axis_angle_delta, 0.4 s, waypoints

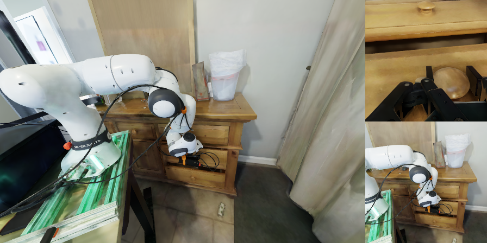R 462 152 -402, 12 37 -92, -82 56 12, 46. Camera 247 -493 299, 24 86 -46, 94 -32 -10

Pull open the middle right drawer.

position: -4.8 -7.9 0.0; rotation: -0.47 -0.26 0.85 0.8; gripper: 0.7
